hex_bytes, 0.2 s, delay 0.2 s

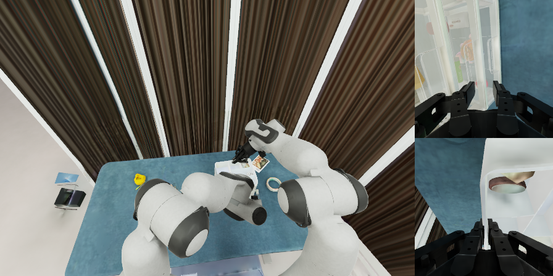R 138 862 663, -62 78 -7, 14 2 -99, 5. L 123 998 481, -20 79 57, 4 59 -80, 29. Camera 1103, -2 71 70, 100 2 0

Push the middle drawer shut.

7E87DC7E08307E47E7F3D7E782B70D7478377EEA79
